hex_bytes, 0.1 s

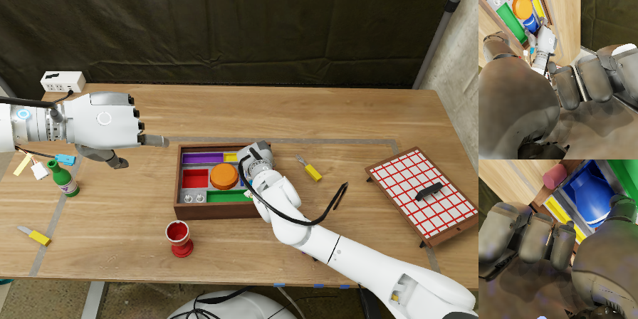R 35 824 562, 23 94 24, 2 24 -97, 60, tips -71 -129 229, -68 -202 230, -31 -147 129, -10 -149 125, 9 -156 118. L -182 510 400, 6 86 51, 89 -28 35, 68, tips -59 126 220, -59 207 221, -20 149 122, 1 151 118, 20 157 110. Camera 889, 0 80 59, 100 0 0

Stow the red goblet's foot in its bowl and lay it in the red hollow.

8177F27A58008008005748008008008008008008008008008008008008008008008008008008008008003FD800800800800800800800800800800800800800800800
